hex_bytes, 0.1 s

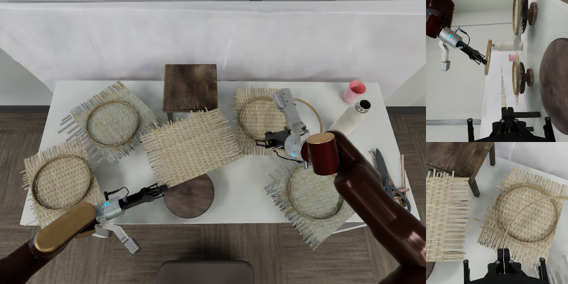R 194 759 360, -26 79 56, 91 1 42, 2. L -122 836 212, 92 -2 39, 2 100 2, 2. Camera 994, 3 91 40, 100 -3 0

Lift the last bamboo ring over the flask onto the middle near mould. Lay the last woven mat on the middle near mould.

7C775680F8347E27C9FFF85A8217CA801833808FFF
